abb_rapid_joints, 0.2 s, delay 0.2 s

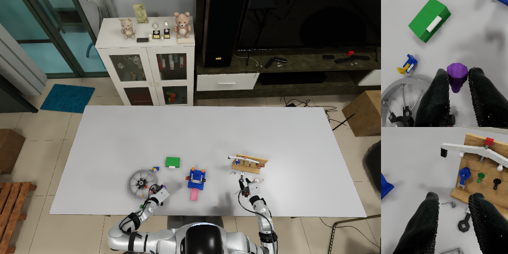R joints 29 -49 -31 -37 55 45 12, 272 -241 161, 89 25 -38, 27 -96 1, 28. L joints -27 91 -75 -31 -45 7 19, 260 184 82, 74 -33 -59, -63 -65 -43, 18. Camera 28 42 1169, 49 -1 -87, -1 -100 0
T_ROB_R: MoveAbsJ [29.3,-48.9,-30.8,-36.7,55.0,44.6,11.9], vmax, fine, tool0;
T_ROB_R: g_MoveTo 27.9;
T_ROB_L: MoveAbsJ [-26.6,91.2,-74.6,-30.6,-45.2,6.6,19.0], vmax, fine, tool0;
T_ROB_L: g_MoveTo 18.3;

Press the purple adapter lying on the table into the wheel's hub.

T_ROB_R: g_MoveTo 28.7;
T_ROB_L: MoveAbsJ [-16.9,91.2,-74.7,-13.9,-53.2,-23.2,18.8], vmax, fine, tool0;
T_ROB_L: g_MoveTo 0.0;
